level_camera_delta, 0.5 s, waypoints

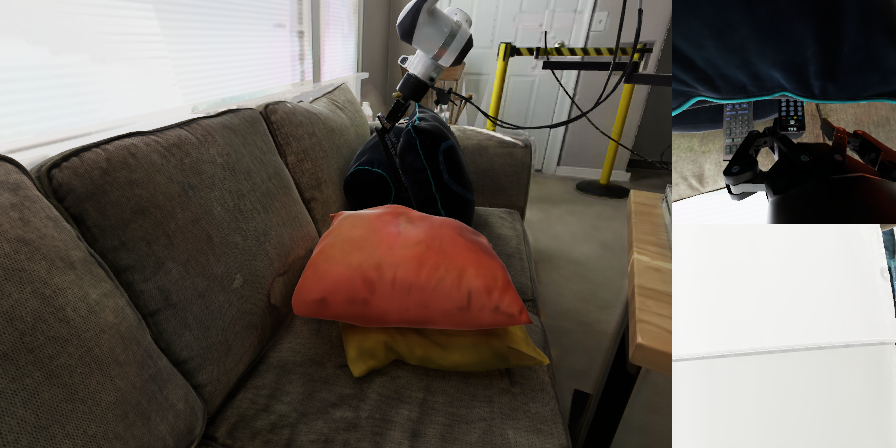R 136 239 1150, -51 86 3, -27 -13 -95, 76. Camera 571, 0 41 91, 100 0 0

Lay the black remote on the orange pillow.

R495518510503502500499
